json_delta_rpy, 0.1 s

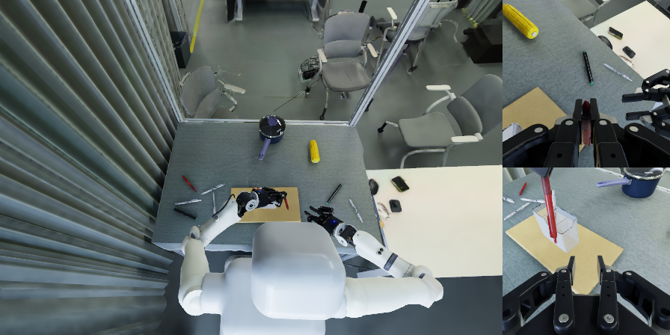R 348 -198 184, 63 58 -52, 66 -75 -3, 33. L 399 -72 257, 35 -78 -51, -71 -58 40, 9. Camera 2 47 1259, 47 3 -88, 3 -100 -2

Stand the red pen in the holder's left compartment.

{"right": {"position": {"x": 1.2, "y": -12.6, "z": -4.6}, "rotation": {"roll": -0.7, "pitch": 1.2, "yaw": -0.7}, "grip": 0.39}, "left": {"position": {"x": 2.9, "y": 8.2, "z": 3.8}, "rotation": {"roll": 1.0, "pitch": -0.9, "yaw": -0.3}, "grip": 0.00}}
